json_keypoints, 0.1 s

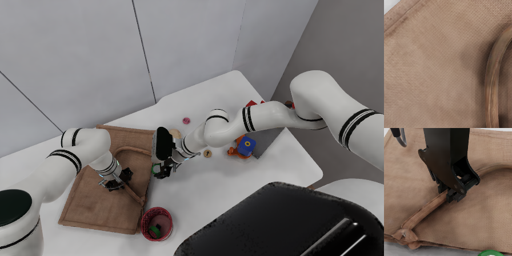R 392 47 50, 23 50 -84, 91 -42 0, 41. L 400 174 34, 1 0 -100, 26 -97 0, 12. Camera 103 65 776, 45 -23 -86, -46 -89 0
{"right": {"points": [364.3, -12.3, 150.1, 364.2, 60.1, 49.6, 419.7, 34.2, 49.6]}, "left": {"points": [399.8, 173.9, 153.7, 404.6, 158.5, 33.7, 396.3, 189.7, 33.7]}}

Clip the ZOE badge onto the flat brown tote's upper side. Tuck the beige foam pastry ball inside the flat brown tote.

{"right": {"points": [370.7, -2.3, 150.5, 375.6, 67.5, 49.9, 420.9, 46.3, 49.8]}, "left": {"points": [399.8, 173.7, 153.7, 403.3, 163.4, 33.7, 397.6, 184.8, 33.8]}}
